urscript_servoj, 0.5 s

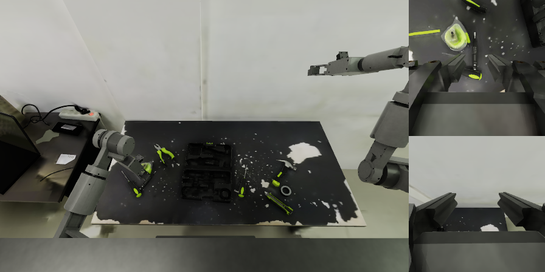R joints 131 -76 -62 -108 10 104 -5, 740 -441 461, 74 1 -67, 1 -100 -1, 73. L joints 68 115 -93 -88 15 99 12, 487 287 100, 12 -7 -99, -52 -85 0, 42. Torso joints 77. Base. Camera 107 0 919, 59 0 -81, 0 -100 0
servoj([2.2839, -1.3224, -1.0790, -1.8856, 0.1741, 1.8229, -0.0950]) # right
rq_move(3) # right
servoj([1.1928, 2.0016, -1.6194, -1.5420, 0.2668, 1.7233, 0.2174]) # left
rq_move(112) # left
set_torso([0.077])
set_base([0.000, 0.000, 0.0000])

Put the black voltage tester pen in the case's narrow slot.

servoj([1.2311, 1.9254, -1.5361, -1.4722, 0.1755, 1.6343, 0.1385]) # left
rq_move(130) # left
set_base([0.000, 0.000, 0.0002])
